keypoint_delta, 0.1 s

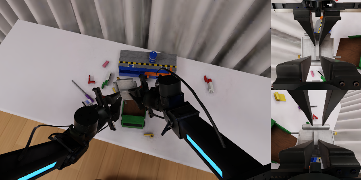R -16 599 245, -70 54 47, -23 -79 57, 8. L -57 594 227, 48 41 78, 23 80 -56, 19. Camera 763, 0 92 39, 100 0 0

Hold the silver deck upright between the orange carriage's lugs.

R500500500498494505502506495 L500501500501505497499498502
